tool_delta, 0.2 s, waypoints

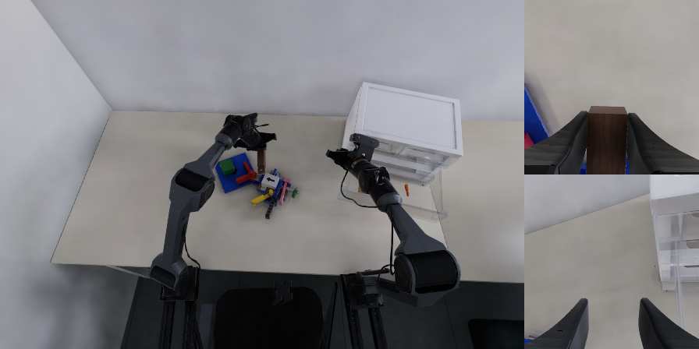R 265 775 476, -8 66 75, 93 31 -17, 35. L -15 890 580, 31 93 22, 95 -32 1, 26. Camera 992, -1 89 46, 100 1 0

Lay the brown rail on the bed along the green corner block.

R507546486486490491501 L521448485520509484489
